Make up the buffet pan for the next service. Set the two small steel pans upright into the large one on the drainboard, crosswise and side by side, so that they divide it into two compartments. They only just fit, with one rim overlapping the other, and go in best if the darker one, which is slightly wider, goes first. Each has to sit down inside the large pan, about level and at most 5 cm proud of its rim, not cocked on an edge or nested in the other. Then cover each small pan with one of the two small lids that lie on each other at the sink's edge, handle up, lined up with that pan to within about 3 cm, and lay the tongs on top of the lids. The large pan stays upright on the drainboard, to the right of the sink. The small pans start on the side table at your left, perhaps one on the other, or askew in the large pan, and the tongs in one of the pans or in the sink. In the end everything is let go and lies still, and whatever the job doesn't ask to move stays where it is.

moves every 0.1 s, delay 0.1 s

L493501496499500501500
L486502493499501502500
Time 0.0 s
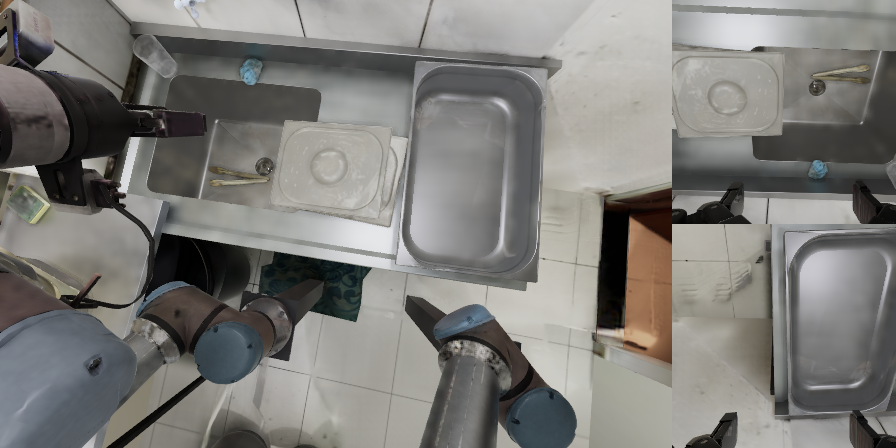C582 R607588270505588547401497516088 L434589299505589545401499513087

L465504482497502504494
L446506472495503507494
L426509462493503509488
L411511454491504511488
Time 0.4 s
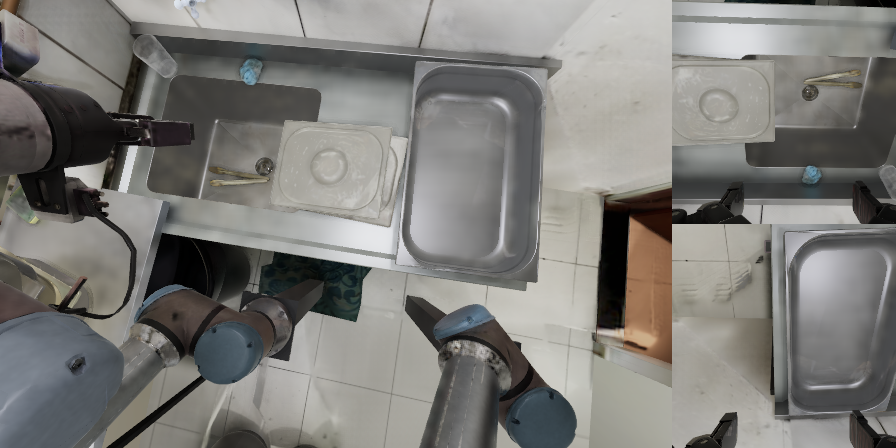C582 R607588270505588547401497516088 L427590295503590543401496515085

L402512449491504512488
L398513445490505513489
L397514442490505513488
L397515440490505513489
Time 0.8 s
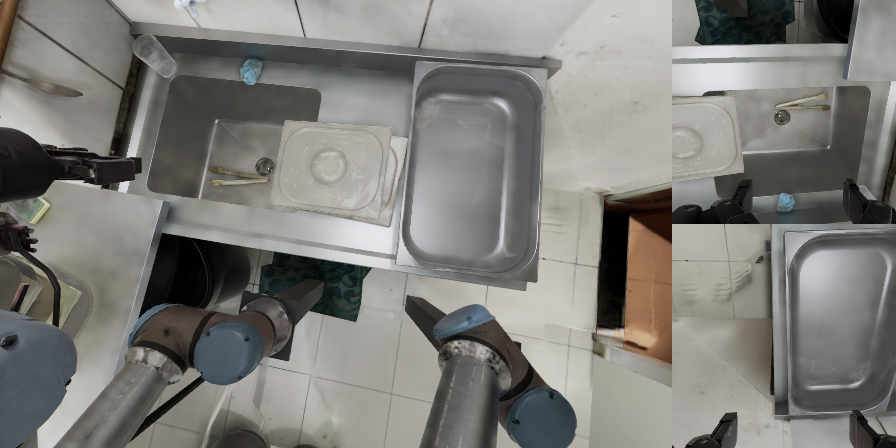C582 R607588270505588547401497516088 L404593284495593537402488518073

L399516437490505513488
L401518435490505513489
L404519431490505512491
L406520429490505512492
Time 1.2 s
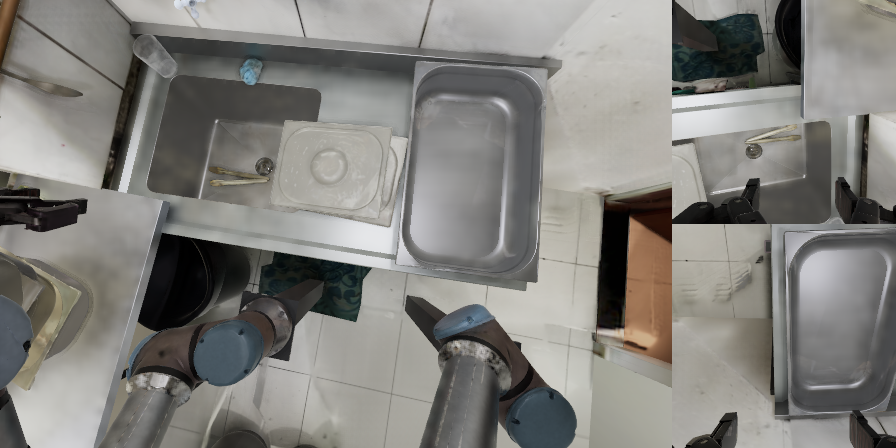C582 R607588270505588547401497516088 L380597269486595529405479524062

L409521425490504512500
L412522422491504512500
L415524418491504512500
L417526415491504511500
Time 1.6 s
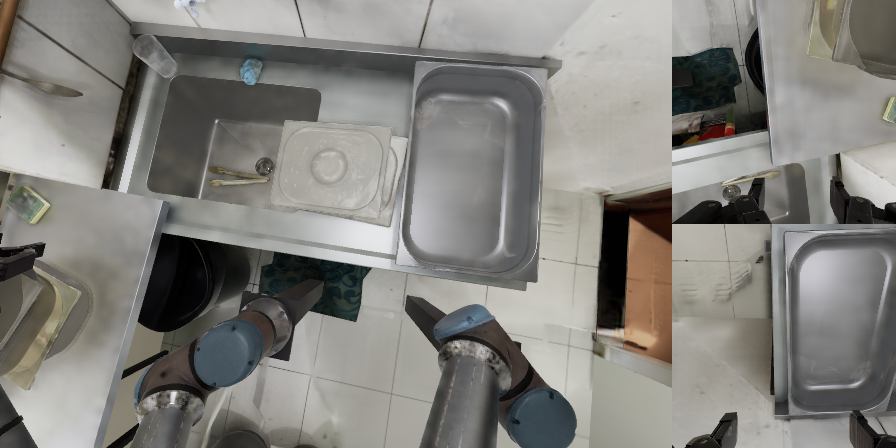C582 R607588270505588547401497516088 L358602252478595523409471529056

L420527412491504511500
L422528409491504511500
L424529408492504511500
L425529407492504511500
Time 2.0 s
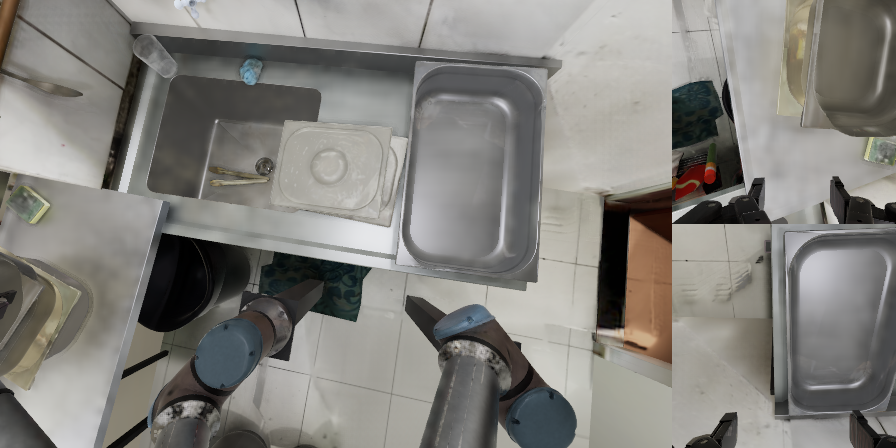C582 R607588270505588547401497516088 L338608232469594517413465535056

L429528410492504510500
L433527414492504510500
L446522430494503508500
L458518444495502506500
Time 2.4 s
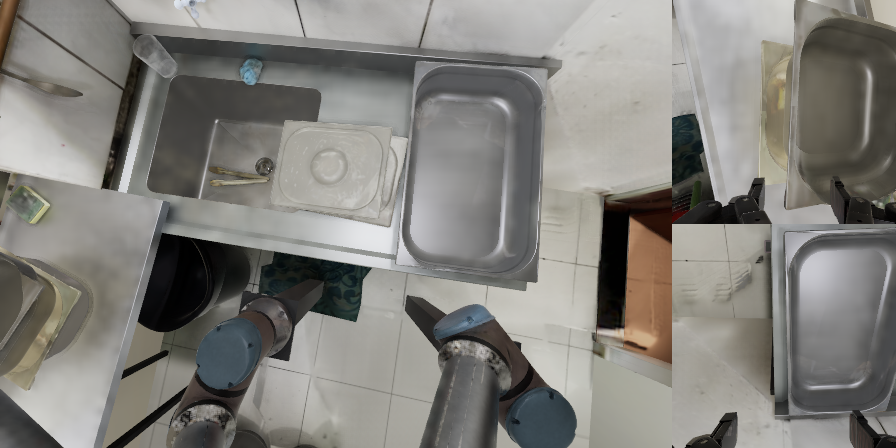C582 R607588270505588547401497516088 L321614211462592512417460540056

L472512463497501504500
L483507478498501502500
L491504488
L495501494
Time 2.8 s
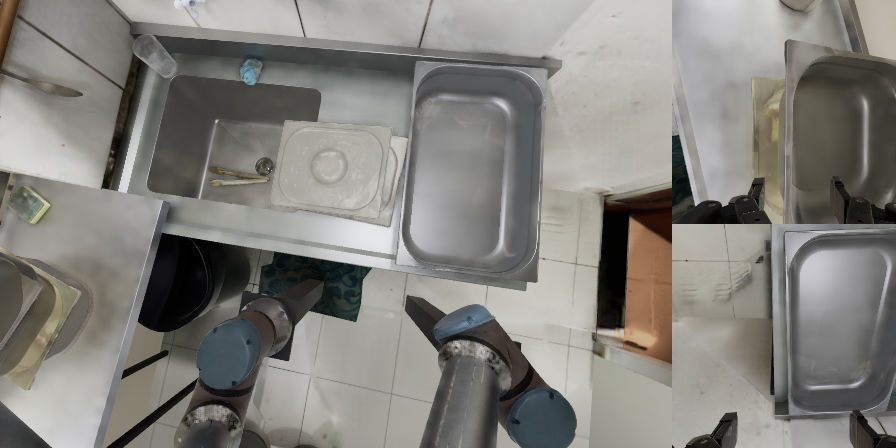C582 R607588270505588547401497516088 L313618200459591509419459542056

L497500497
L498499499
hold
hold
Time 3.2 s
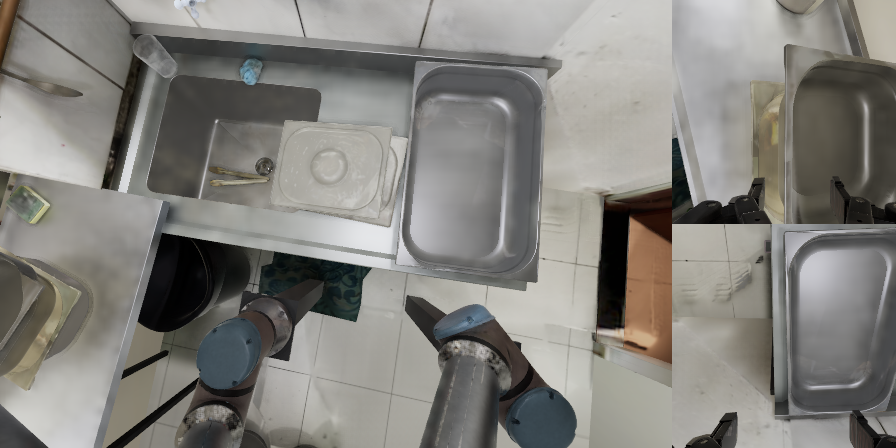C582 R607588270505588547401497516088 L312618199458590509420459543056

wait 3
L499505501
L497510501
L491525503
L486539504501501500500
L480552505
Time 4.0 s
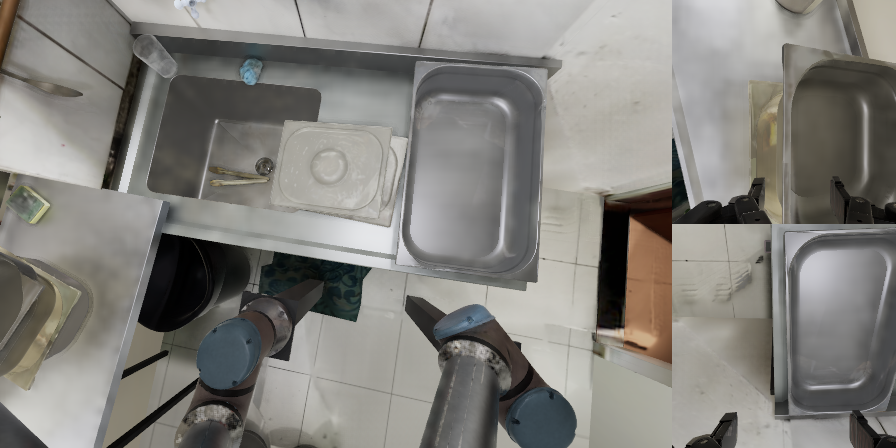C582 R607588270505588547401497516088 L311620199458590509420458543056

L476562505502501500500
L475562505
L476559505
L479552505
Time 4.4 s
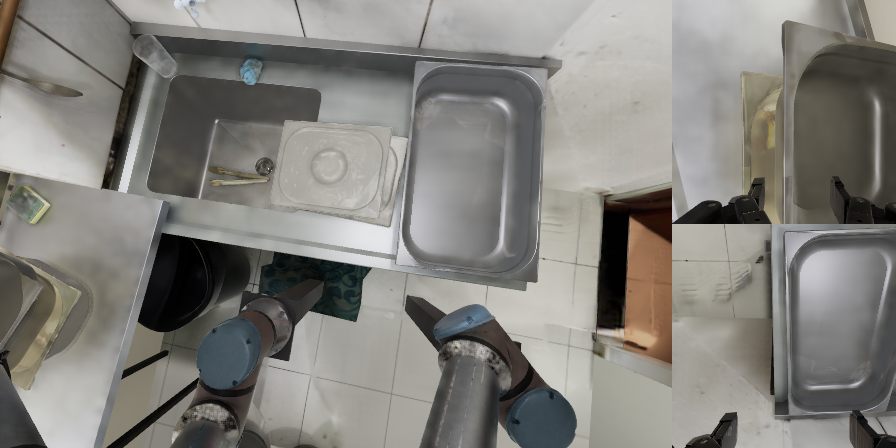C582 R607588270505588547401497516088 L305633201458590511420458543056

L481546505
L485537504
L489528503
L493519501
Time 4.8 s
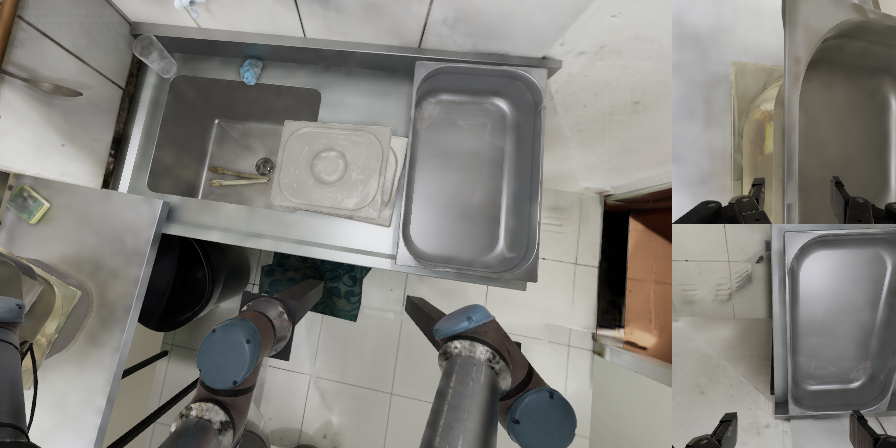C582 R607588270505588547401497516088 L301643202458590511420457543056

L497512500
L499507500
L500504499
L501503499
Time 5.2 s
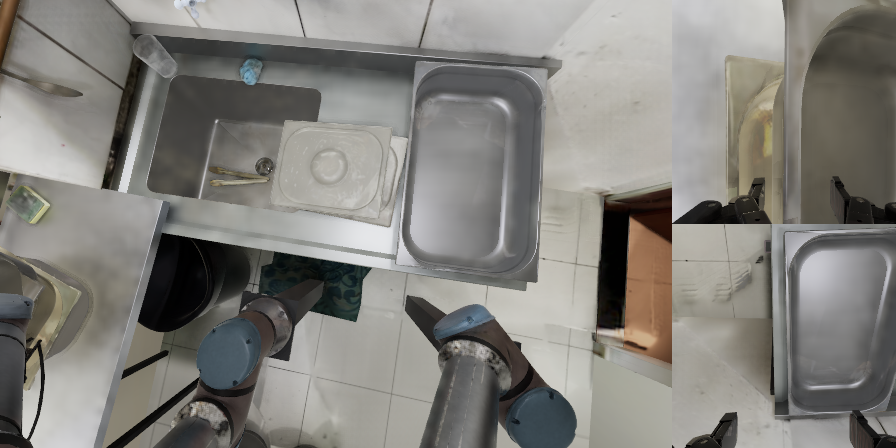C582 R607588270505588547401497516088 L299647202458590511420457543056

L501502499
L501502500
hold
hold
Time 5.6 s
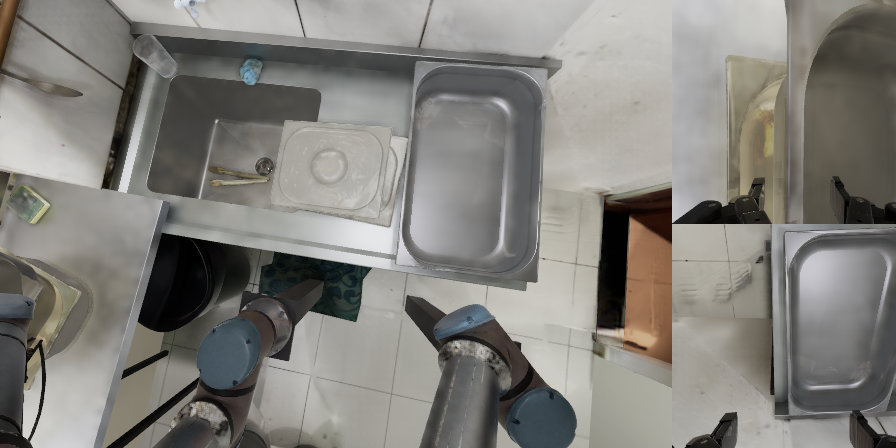C582 R607588270505588547401497516088 L299648202458590511420457543056

hold
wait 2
L500499500500500501460
L500499500500500501460
L500499500500500501460
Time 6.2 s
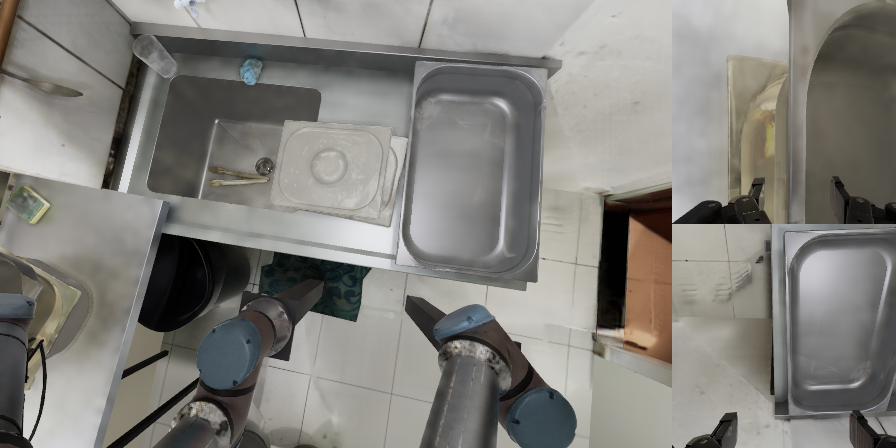C582 R607588270505588547401497516088 L299648202458590511420458543056

hold
L500499500500500500460
L500499500500500500472
L499499500500500500483
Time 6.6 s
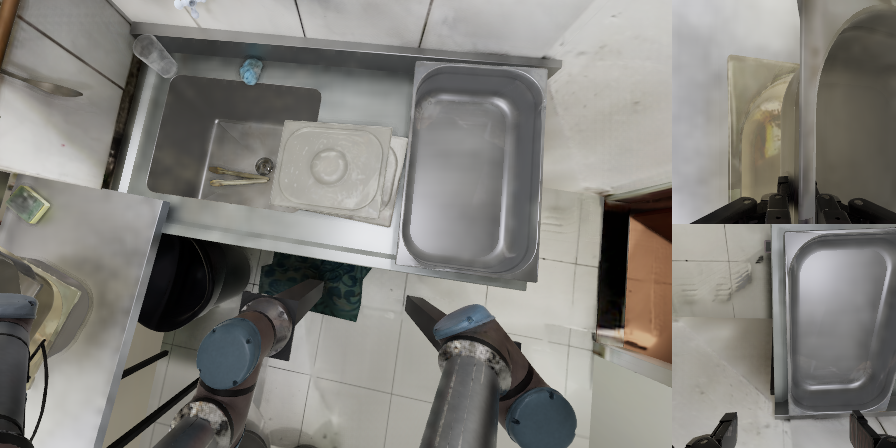C582 R607588270505588547401497516088 L299648202458590511420457543017

L499499500500500500483
L499498500500500500486
L499499500500500500488
L499499500500500500488
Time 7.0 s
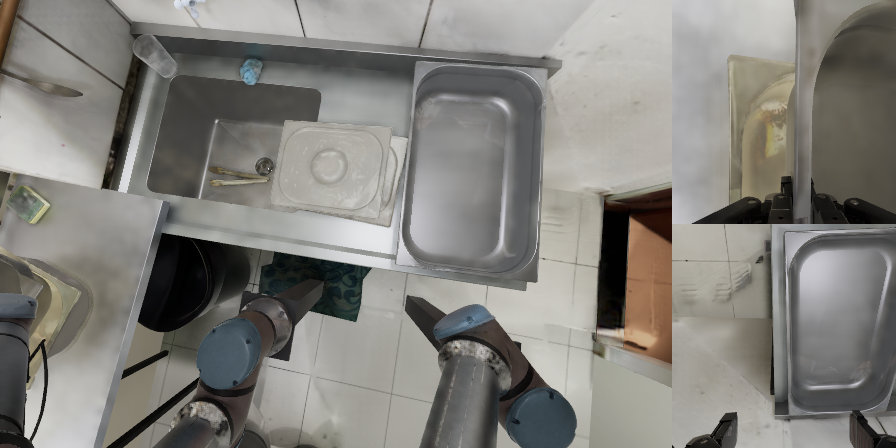C582 R607588270505588547401497516088 L299648202458590511420457543012

L499499500500500500488
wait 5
L501495500
L502489500
L504473500
L506457501
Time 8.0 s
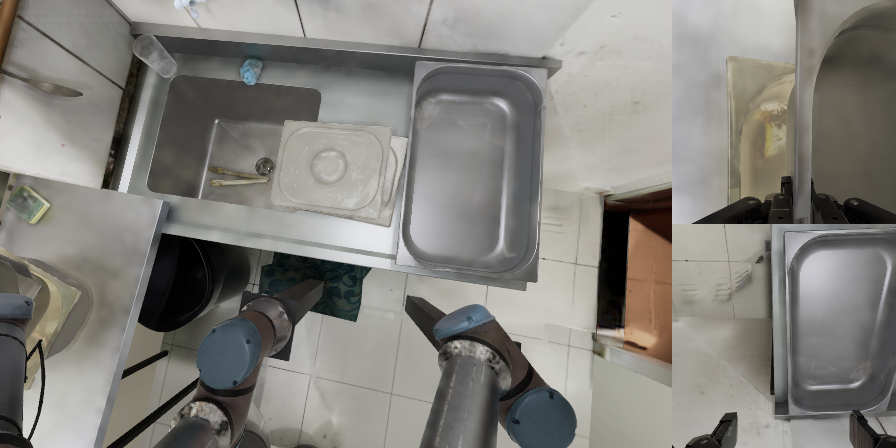C582 R607588270505588547401497516088 L299647202458590511420458543012

L525453510
L544453520
L567466533
L584479542
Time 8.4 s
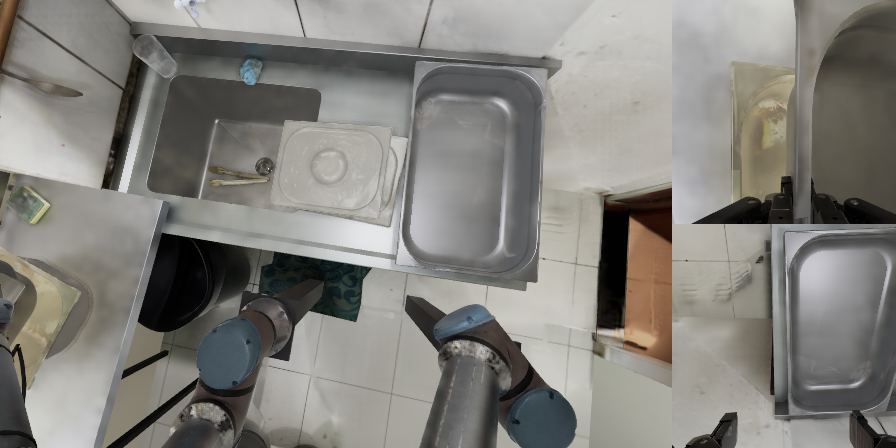C582 R607588270505588547401497516088 L304637204458590511420457543012

L596497550
L602510554
L604519557500501500490
L605523558500503500490
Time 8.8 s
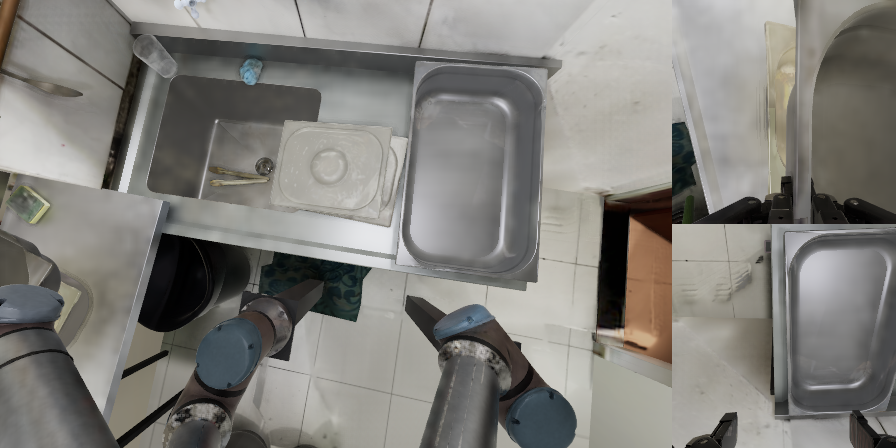C582 R607588270505588547401497516088 L326634216458590511420458543012

L606522558500506500490
L606520558500509500490
L606515558500513500490
L606511559500516499490
